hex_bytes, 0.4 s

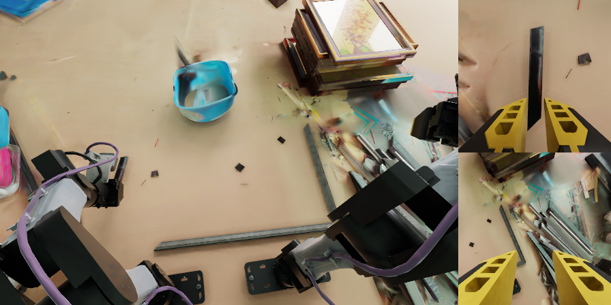R 402 405 269, 12 89 43, 96 1 -29, 45. L -319 637 237, -4 91 41, 100 5 1, 21. Camera 687, 0 87 49, 100 0 0

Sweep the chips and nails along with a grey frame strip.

8008008008008008008486979DD7049D17A34D4FFF
